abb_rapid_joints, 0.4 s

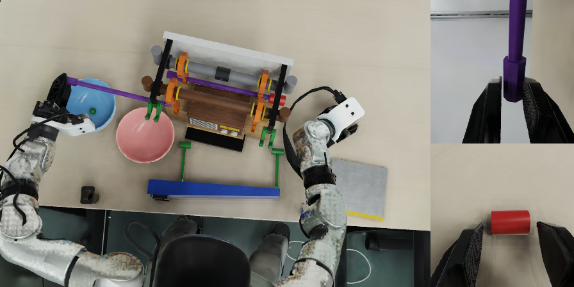R joints -62 -28 52 57 94 -3 -55, 429 -278 17, 55 -63 -55, -76 -65 -1, 46. L joints -44 86 -68 36 -2 -28 34, 378 352 151, 99 -12 -2, -2 1 -100, 17. Camera 77 -5 940, 26 3 -97, 13 -99 0
T_ROB_R: MoveAbsJ [-62.2,-27.6,52.2,57.0,93.8,-2.8,-54.7], vmax, fine, tool0;
T_ROB_R: g_MoveTo 46.2;
T_ROB_L: MoveAbsJ [-43.6,85.8,-68.3,36.5,-1.9,-27.9,34.5], vmax, fine, tool0;
T_ROB_L: g_MoveTo 16.6;

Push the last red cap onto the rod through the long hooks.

T_ROB_R: MoveAbsJ [-67.2,-20.5,52.3,77.0,93.3,-2.1,-43.7], vmax, fine, tool0;
T_ROB_R: g_MoveTo 45.8;
T_ROB_L: MoveAbsJ [-43.6,85.6,-68.3,37.2,-1.9,-28.3,34.5], vmax, fine, tool0;
T_ROB_L: g_MoveTo 1.1;
